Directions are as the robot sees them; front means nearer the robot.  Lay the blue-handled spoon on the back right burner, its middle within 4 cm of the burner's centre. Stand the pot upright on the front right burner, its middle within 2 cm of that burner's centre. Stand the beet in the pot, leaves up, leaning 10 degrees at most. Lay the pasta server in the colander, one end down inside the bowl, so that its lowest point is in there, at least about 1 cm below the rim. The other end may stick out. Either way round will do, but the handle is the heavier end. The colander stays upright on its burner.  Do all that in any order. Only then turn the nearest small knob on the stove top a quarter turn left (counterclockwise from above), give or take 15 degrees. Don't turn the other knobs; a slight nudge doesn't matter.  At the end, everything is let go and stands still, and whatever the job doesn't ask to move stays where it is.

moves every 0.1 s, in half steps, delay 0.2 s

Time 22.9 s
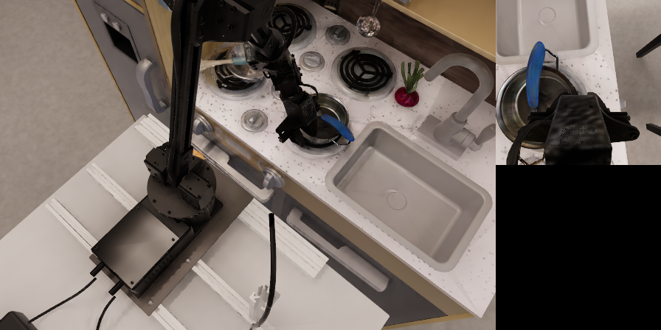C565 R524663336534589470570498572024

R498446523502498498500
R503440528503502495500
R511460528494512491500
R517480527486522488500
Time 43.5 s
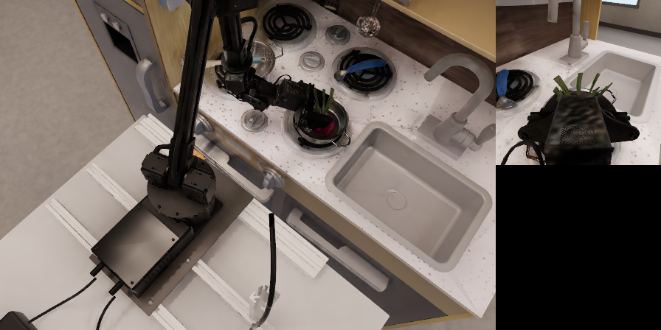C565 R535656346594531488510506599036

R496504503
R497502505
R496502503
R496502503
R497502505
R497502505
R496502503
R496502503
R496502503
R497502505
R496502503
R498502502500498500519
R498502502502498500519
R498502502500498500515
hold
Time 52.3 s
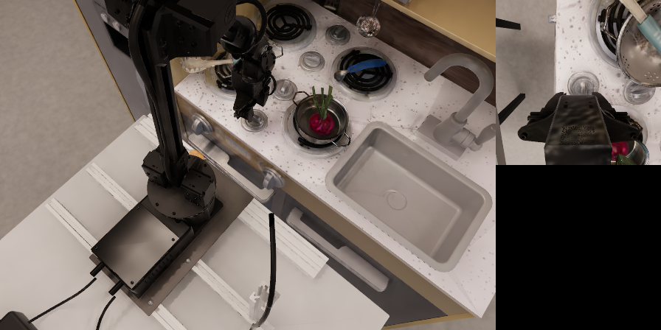C565 R499657348499600499443498418035

R501474506
R503488506
R500496502
hold
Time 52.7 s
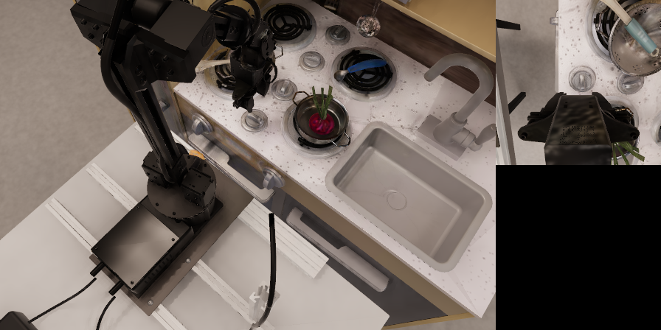C565 R500650348500600500442500418035

hold
hold
hold
hold
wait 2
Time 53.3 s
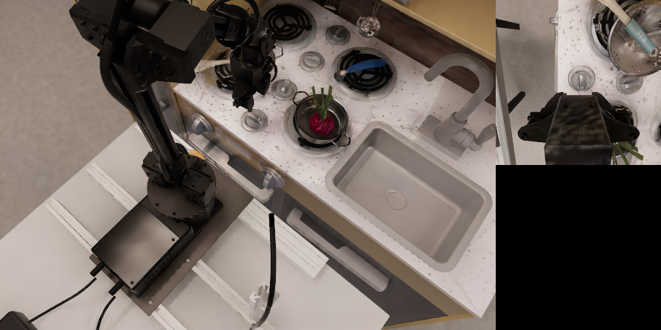C565 R500650348501600501442501418035

hold
hold
hold
hold
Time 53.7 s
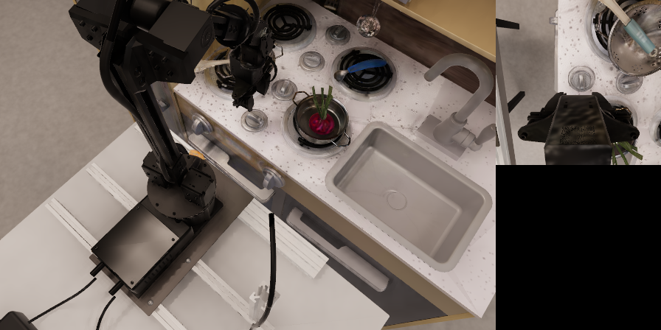C565 R500649348501600501442501418035

hold
hold
hold
hold
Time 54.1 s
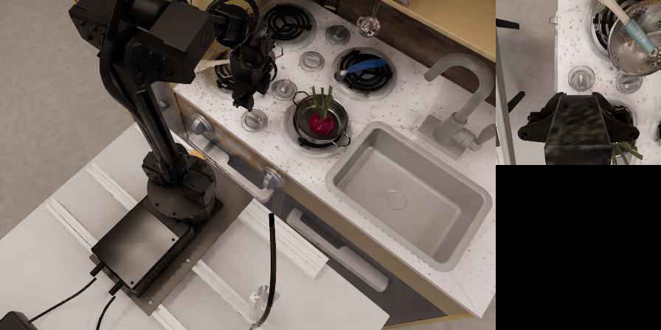C565 R500649348501600501442501418035

hold
hold
hold
hold
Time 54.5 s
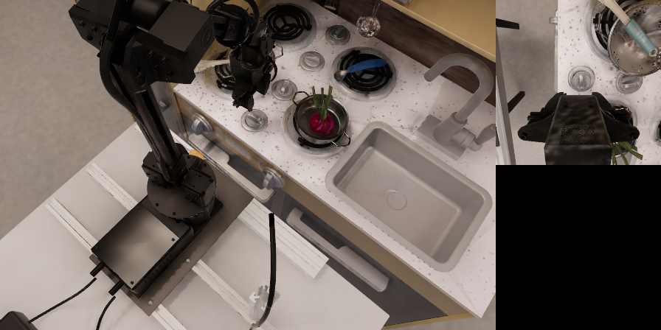C565 R500649348501600501442501418035

done
